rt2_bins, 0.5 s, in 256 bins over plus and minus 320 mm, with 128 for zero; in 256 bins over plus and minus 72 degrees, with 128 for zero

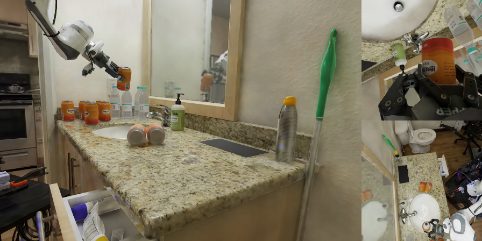R 674 -120 249, 56 -55 -62, 82 49 30, 65. Camera -294 -838 211, 92 38 -15, 38 -92 3

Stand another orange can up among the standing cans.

0 120 190 123 112 131 178 177
